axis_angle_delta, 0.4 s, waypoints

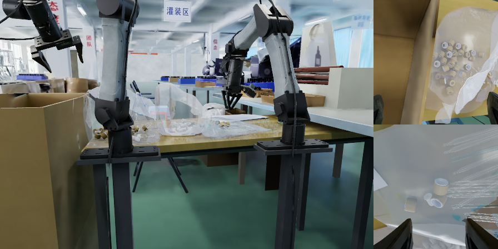R 370 -173 88, 1 14 -99, -100 4 -1, 50. L 201 430 256, 56 -17 -81, 16 -94 30, 97. Camera -692 178 220, 97 -15 -19, -15 -99 0

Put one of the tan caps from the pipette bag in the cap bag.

right position: -0.3 -0.2 -2.4; rotation: -0.03 0.38 -0.92 12.7
left position: 0.0 0.0 0.0; gripper: 9.8
